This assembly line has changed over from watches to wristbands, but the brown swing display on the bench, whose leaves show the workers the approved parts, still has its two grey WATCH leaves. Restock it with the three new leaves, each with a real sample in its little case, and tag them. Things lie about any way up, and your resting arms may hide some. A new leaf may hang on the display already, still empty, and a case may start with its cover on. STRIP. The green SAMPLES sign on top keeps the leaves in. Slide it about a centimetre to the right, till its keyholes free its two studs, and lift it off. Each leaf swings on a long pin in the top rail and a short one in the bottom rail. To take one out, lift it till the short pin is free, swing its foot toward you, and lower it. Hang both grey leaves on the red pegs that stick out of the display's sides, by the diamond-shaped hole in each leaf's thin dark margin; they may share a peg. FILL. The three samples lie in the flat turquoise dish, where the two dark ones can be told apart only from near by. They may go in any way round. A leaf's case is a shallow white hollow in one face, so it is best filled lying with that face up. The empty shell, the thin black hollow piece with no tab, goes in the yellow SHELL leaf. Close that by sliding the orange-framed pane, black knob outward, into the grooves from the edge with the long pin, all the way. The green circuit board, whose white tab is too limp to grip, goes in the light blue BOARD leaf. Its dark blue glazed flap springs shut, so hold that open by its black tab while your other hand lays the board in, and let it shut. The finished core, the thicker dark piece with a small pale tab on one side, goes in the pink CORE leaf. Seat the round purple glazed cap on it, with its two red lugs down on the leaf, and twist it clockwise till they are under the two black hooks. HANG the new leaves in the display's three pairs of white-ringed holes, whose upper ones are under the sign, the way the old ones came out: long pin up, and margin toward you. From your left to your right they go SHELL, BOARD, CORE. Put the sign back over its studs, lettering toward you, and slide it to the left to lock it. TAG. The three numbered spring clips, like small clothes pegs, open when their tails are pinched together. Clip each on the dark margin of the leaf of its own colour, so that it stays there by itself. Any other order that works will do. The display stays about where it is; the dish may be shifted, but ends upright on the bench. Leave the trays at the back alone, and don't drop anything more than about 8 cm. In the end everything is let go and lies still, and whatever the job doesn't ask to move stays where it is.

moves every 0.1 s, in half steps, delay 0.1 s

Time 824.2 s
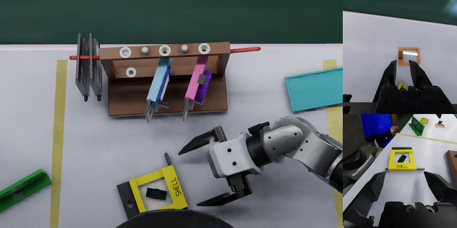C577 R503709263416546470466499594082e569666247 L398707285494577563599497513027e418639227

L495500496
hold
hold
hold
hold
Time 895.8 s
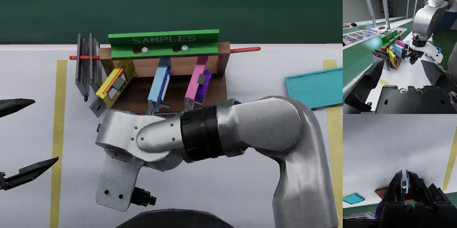C577 R483702271500600499404500528015e526641271 L455670276588525540542498409082e421630226

R507500518
R509502521
R507502514
R507504514
R507502514
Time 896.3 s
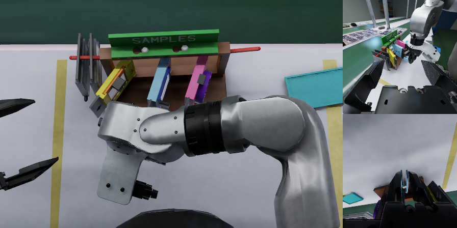C577 R483701274499600499404500528015e526641271 L455670276588525540542498409082e421630226

R508502516
R509502519
R507504514
R507504509
R506504507
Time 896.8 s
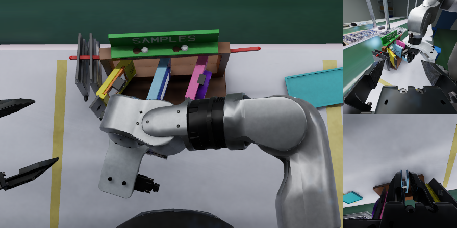C577 R483701276499600499404499529015e527641271 L455670276588525540542498409082e421630226

R507504505
R507504505
R505504504
R503502503
hold
hold
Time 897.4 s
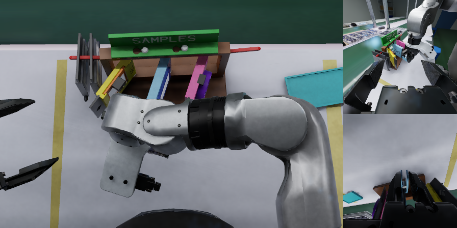C577 R484702276500600499404500529015e527641271 L455670276588525540542498409082e421630226

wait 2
R500500500500500500534
R500500500500500500534
R500500500500500500526
R500500500500500500506
hold
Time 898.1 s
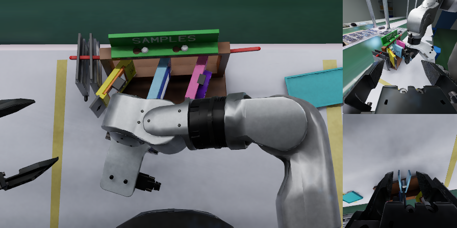C577 R484702276500600499404500529048e527640271 L455670276588525540542498409082e421630226

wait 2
R500484500
R500466500
R503454497
R506454492
R521466487500496500500
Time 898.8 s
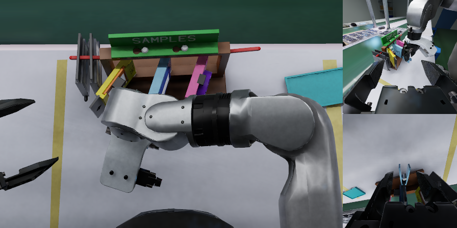C577 R485696278500600501404500530048e530637271 L455670276588525540542498409082e421630226

R532474485502494501500
R552484485502492501500
R563490485502490501500
R572502489504490502500
R577512493503488499500
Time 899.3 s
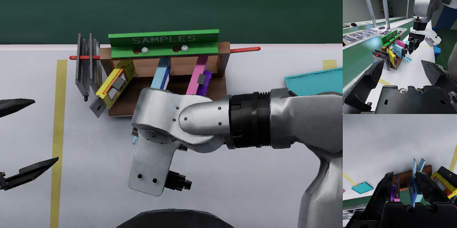C577 R498692276500600503404500527048e541634269 L455670276588525540542498409082e421630226

R573516496503488499500
R572516500502488501500
R573518502502490501500
R574520505500490500500
R574522505498490499500
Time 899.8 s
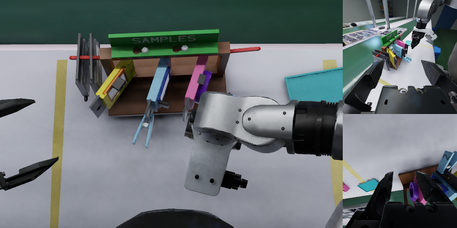C577 R515695278500600505403498524048e556633264 L455670276588525540542498409082e421630226

R576522506498490499500
R575520508500492500500
R576520510500492500500
R576518510498490499500
R576518510498492499500
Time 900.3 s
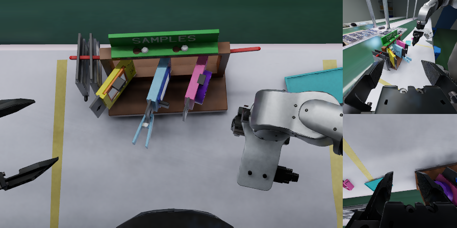C577 R532699281499600505402498519048e567634256 L455670276588525540542498409082e421630226

R579516509498492499500e528512470
R581514508498492499500e525514471
R578508511500492500500
R577504513502492501500
R579506509502492501500
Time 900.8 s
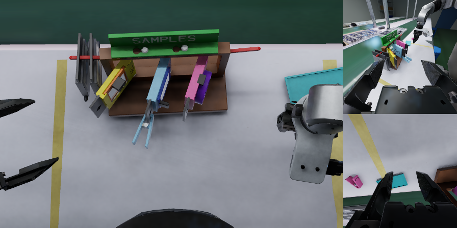C577 R550702283499600505401498515048e572636250 L455670276588525540542498409082e421630226

R580506505501492498500
R580506505503494499500
R583504504505494498500
R585504503505494498500
R585504503508494497500
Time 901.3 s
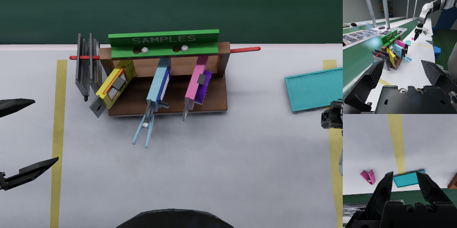C577 R567703285499600509400498510048e574636246 L455670276588525540542498409082e421630226

R585504503510494498500
R584504502512494496500
R558502502508494497500
R549504503510496498500
R542506503509496499500
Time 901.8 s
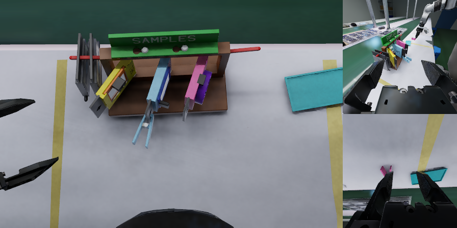C577 R581704286499599516400498505048e575636244 L455670276588525540542498409082e421630226

R543506501510498498500
R539504501508498497500
R532504501505498498500
R526506500
R522506499503500497500
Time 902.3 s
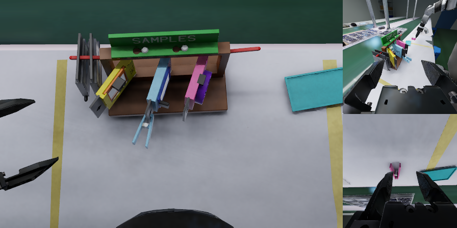C577 R588704287500597522400499503048e576637242 L455670276588525540542498409082e421630226

R519506497e505510493
R517504496503500499500
R516498502504498500500
R515496506506498500500
R515500500
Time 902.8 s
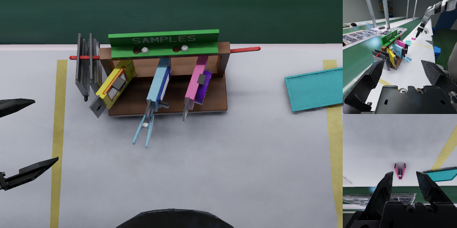C577 R591705287499597525400499501048e576638242 L455670276588525540542498409082e421630226

R510502498
R506502496
R507502494
R505502493
R505502493
R504502495
hold
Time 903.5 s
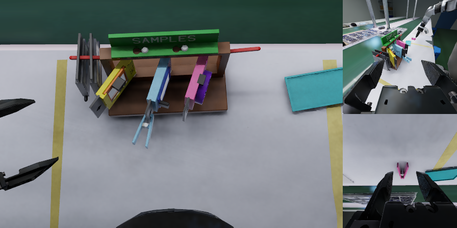C577 R592705287500597525400499502048e576639242 L455670276588525540542498409082e421630226

hold
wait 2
R501510507
R503518514503498499500
R502526516
R503524514
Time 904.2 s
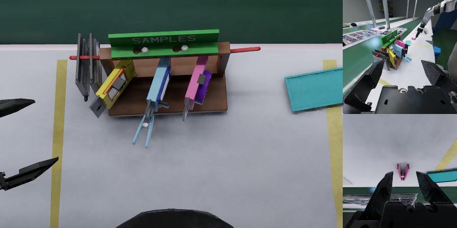C577 R592708288500597526400499501048e576640243 L455670276588525540542498409082e421630226

R500522511
R501514507
R500512506
R498512506
R498512506
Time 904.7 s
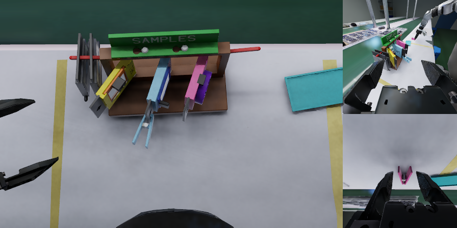C577 R592712289500597526400500501048e575643245 L455670276588525540542498409082e421630226

R498512506
R498512506
R498512506
R498508504
R498504504
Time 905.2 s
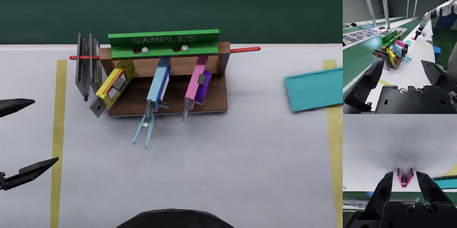C577 R592714290500597526400500501048e575644246 L455670276588525540542498409082e421630226

hold
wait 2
R496502500
R497500501
hold
R497500501500500500460
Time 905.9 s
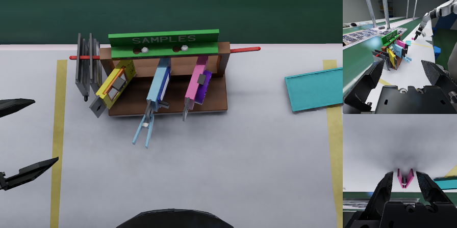C577 R593714290500597526400500501048e575645247 L455670276588525540542498409082e421630226

R497500501500500500460
R497500501499500502466
R497500501499500502485
R500500500500500500486
R501500498498500499486
